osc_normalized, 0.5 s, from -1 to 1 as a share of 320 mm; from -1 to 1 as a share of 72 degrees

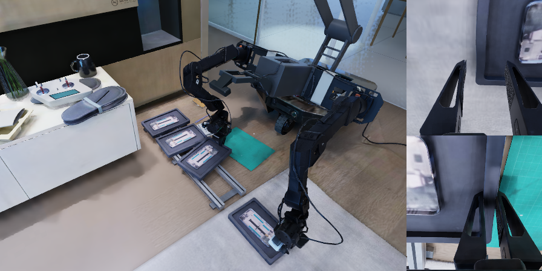R 243 -103 85, -1 -1 -100, -99 -16 1, 11. L 424 454 90, 0 0 -100, -7 -100 0, 33. Camera 964 611 1024, -48 -58 -66, -77 64 0

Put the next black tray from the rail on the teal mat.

[-0.161, -0.096, -0.003, 0.005, 0.005, 0.488, 1.00, 0.000, 0.000, 0.000, 0.000, 0.000, 0.000, 0.33]
